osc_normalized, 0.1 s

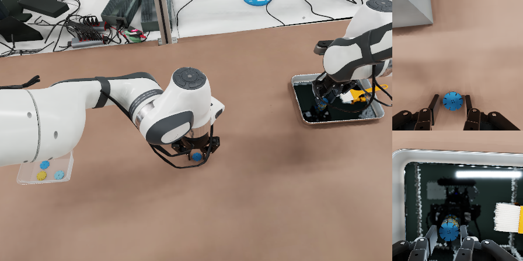R 591 -500 32, 0 3 -100, 1 -100 -3, 39. L 450 -54 13, 1 0 -100, -8 -100 0, 40. Camera 57 -42 799, 52 -2 -85, -11 -99 -4

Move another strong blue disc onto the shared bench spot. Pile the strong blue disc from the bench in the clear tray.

[0.003, 0.000, -0.003, 0.000, 0.000, 0.000, 0.35, 0.000, -0.003, -0.001, 0.000, 0.000, 0.000, 0.45]
